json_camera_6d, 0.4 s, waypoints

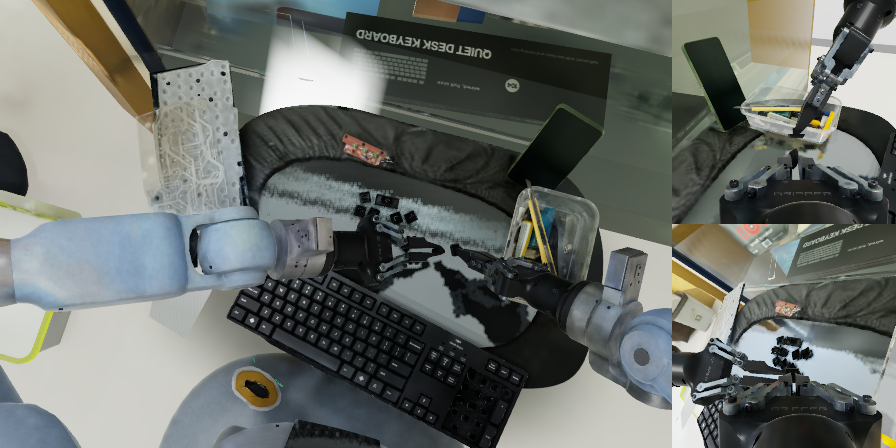R 173 39 1008, -65 -34 68, 74 -7 67, 4. L 139 37 1029, 88 2 48, 7 98 -19, 9. Camera 1095, 0 -18 -98
{"right": {"position": [0.173, 0.039, 1.008], "rotation": [0.174, -0.939, -0.297, 0.741, -0.074, 0.667], "gripper": 0.004}, "left": {"position": [0.139, 0.037, 1.029], "rotation": [0.470, -0.199, -0.860, 0.074, 0.980, -0.187], "gripper": 0.009}}

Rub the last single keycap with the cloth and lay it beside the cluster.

{"right": {"position": [0.172, 0.040, 1.008], "rotation": [0.173, -0.939, -0.298, 0.742, -0.075, 0.667], "gripper": 0.000}, "left": {"position": [0.144, 0.037, 1.028], "rotation": [0.468, -0.199, -0.861, 0.074, 0.980, -0.187], "gripper": 0.000}}
